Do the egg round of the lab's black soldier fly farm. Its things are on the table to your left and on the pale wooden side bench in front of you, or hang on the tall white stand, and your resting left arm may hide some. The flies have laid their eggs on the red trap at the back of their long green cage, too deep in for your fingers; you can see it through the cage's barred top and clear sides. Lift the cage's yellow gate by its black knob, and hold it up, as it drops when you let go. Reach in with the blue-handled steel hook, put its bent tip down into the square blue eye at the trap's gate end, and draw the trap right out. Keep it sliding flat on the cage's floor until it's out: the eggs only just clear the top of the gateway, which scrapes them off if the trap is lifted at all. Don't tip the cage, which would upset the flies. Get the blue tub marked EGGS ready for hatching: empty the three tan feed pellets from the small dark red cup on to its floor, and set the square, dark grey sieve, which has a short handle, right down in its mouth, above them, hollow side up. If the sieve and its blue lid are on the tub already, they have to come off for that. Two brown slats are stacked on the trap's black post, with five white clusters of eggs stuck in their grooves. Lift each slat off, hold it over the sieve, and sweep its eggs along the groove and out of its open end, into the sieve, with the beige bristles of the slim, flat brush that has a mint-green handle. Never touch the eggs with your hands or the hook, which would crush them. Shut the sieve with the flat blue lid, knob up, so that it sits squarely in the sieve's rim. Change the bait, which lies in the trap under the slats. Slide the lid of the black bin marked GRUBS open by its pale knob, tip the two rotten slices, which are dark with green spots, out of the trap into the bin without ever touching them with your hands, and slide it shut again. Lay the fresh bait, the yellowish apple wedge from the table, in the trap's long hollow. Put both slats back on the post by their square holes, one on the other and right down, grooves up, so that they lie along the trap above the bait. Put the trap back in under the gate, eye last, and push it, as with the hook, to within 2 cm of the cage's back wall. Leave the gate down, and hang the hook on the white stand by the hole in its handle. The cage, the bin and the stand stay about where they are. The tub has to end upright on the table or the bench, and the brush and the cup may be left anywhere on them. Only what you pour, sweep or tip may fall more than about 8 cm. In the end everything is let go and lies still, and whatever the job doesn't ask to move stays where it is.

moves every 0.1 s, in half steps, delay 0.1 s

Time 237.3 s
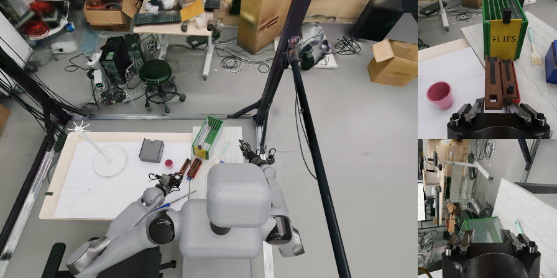C562 R539805402465544582517590459045e590802260 L452823358532571563589499455030e376748243

L513500505498498501490
L526500510
L547498516e478508572
L550498519e476510579
L542498514
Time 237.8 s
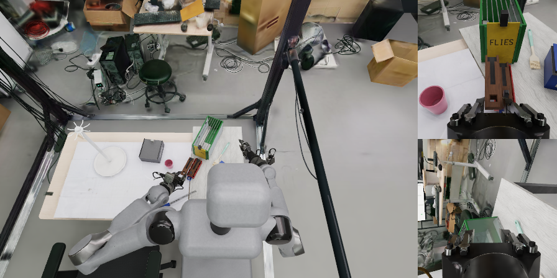C562 R539805402465544582517590459045e590802260 L459823361531572562590499456030e375752250

L536502512
L532502512e501524537
L527504512e495510542
L512504508
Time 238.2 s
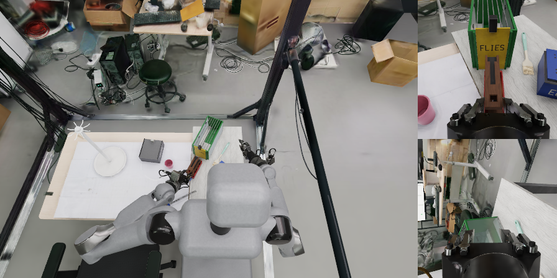C562 R539805402465544582517590459045e590802260 L466823363532572562590499456030e374756258

L506506504
L504506505e492490526
L503508503e487482530
L498510501
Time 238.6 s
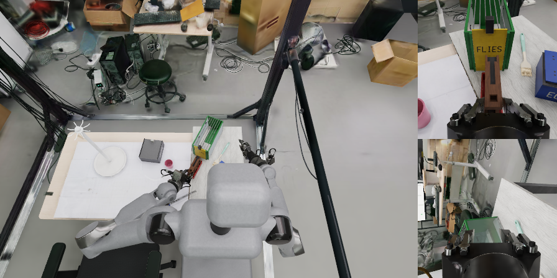C562 R539805402465544583517590459045e590802260 L467824364532571562590499456030e373756262

L497514499
L496516502
L498514501e493488519
L501510502e490484522
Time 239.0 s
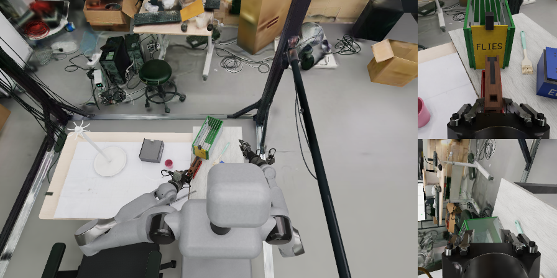C562 R539805402465544583517590459045e590802260 L467826364532571563590499456030e372754264

L497510499
L498508501
L497508499
L497506499
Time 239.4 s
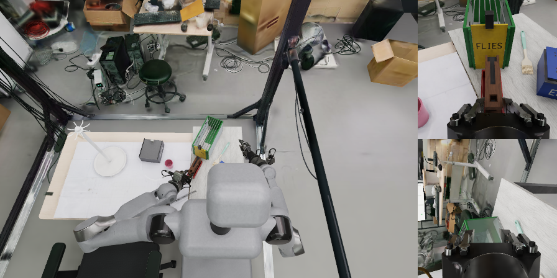C562 R539805402465544583517590459045e590802260 L467827364532572562590499456030e372753267

hold
hold
L498508501
L498514501
L500512500
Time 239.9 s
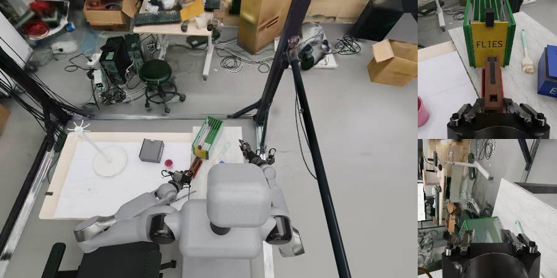C562 R539805402465544583517590459045e590802260 L467829364532572562590499455030e372753267

L500512500
L500512500e497494512
L500514500e496494515
L498512501
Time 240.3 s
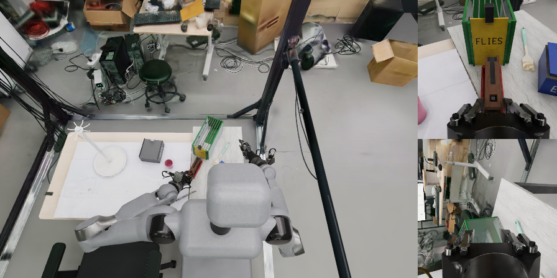C562 R539805402465544583517590459045e590802260 L467831364532572562590499455030e372753267

L498510501
L499506503
L500504500499500498531
L500504500499500498531
